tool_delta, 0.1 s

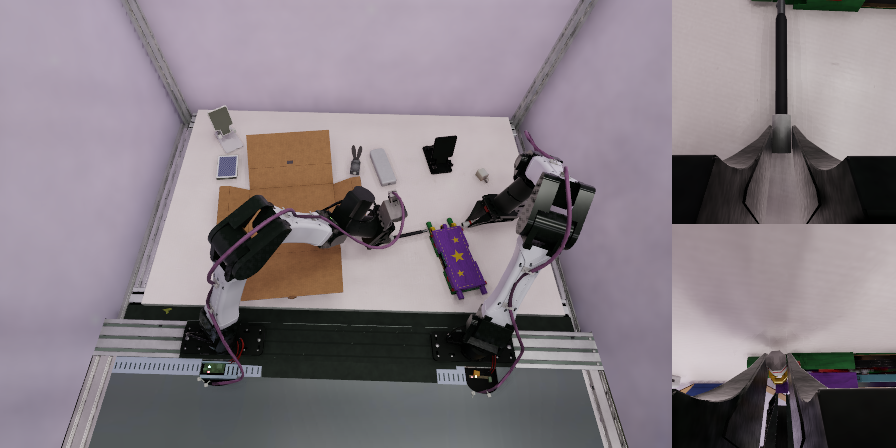R 400 910 523, -34 94 -8, 23 0 -97, 15. L 149 897 468, 83 53 19, 23 -2 -97, 15. Camera 930, 0 87 49, 100 0 0

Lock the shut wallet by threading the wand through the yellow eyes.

R502499501500501501485 L501500504499501500485
